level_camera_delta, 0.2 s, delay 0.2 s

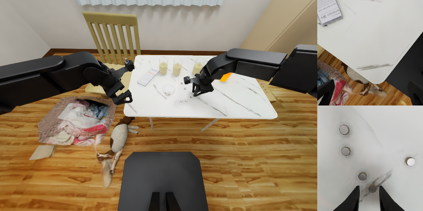R 196 444 333, -21 98 -2, -9 0 100, 25. L -148 347 265, 28 94 19, 57 0 -82, 99. Base. Camera 468, 0 87 50, 100 0 0

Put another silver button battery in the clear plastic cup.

R503504502500500500501 L500500500500500500501 B500500500
